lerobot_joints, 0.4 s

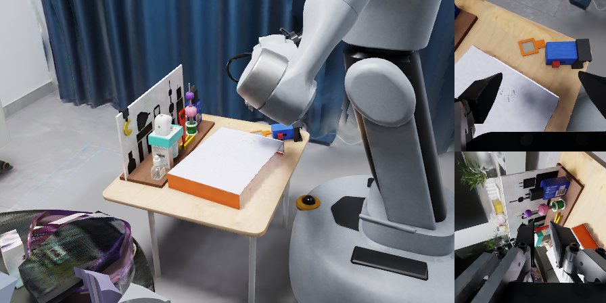R joints -93 28 15 92 136 -18 -21, 387 -310 210, 75 53 -40, -41 -10 -91, 19. L joints 34 -56 51 -107 -42 38 -9, 294 -98 155, 21 -60 -77, -90 -43 8, 86. Camera -54 1102 756, 32 -80 -51, -93 -36 -1
{"right_j1.pos": -92.6, "right_j2.pos": 28.4, "right_j3.pos": 14.8, "right_j4.pos": 91.9, "right_j5.pos": 135.6, "right_j6.pos": -18.0, "right_j7.pos": -21.2, "right_grip.pos": 19, "left_j1.pos": 34.5, "left_j2.pos": -55.7, "left_j3.pos": 50.6, "left_j4.pos": -106.8, "left_j5.pos": -42.2, "left_j6.pos": 37.5, "left_j7.pos": -8.8, "left_grip.pos": 87}

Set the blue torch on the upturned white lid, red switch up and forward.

{"right_j1.pos": -92.6, "right_j2.pos": 28.4, "right_j3.pos": 14.8, "right_j4.pos": 91.9, "right_j5.pos": 135.6, "right_j6.pos": -18.0, "right_j7.pos": -21.2, "right_grip.pos": 20, "left_j1.pos": 34.6, "left_j2.pos": -60.0, "left_j3.pos": 57.9, "left_j4.pos": -101.7, "left_j5.pos": -43.3, "left_j6.pos": 32.4, "left_j7.pos": -14.3, "left_grip.pos": 88}
